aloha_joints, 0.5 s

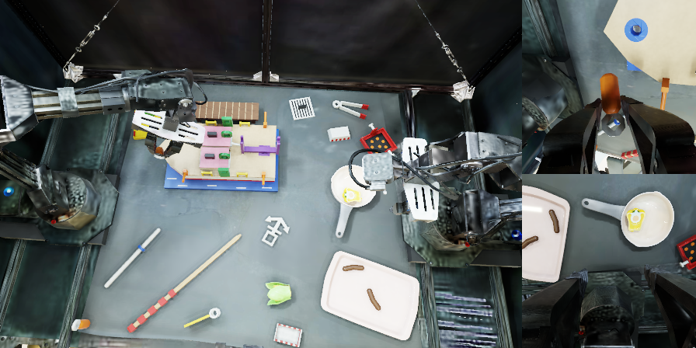R joints -5 -39 34 1 83 -4, 13 -276 233, 1 17 -99, 100 1 1, 57. L joints 24 3 17 2 93 -65, 113 238 151, -13 39 -91, -6 -92 -39, 18. Camera -208 -18 899, 35 2 -94, 6 -100 0
[0.424, 0.047, 0.296, 0.043, 1.627, -1.133, 0.29, -0.090, -0.674, 0.602, 0.013, 1.453, -0.075, 0.91]

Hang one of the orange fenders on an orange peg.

[0.767, 0.088, 0.202, -0.084, 1.606, -0.784, 0.08, -0.090, -0.674, 0.602, 0.013, 1.453, -0.075, 0.92]
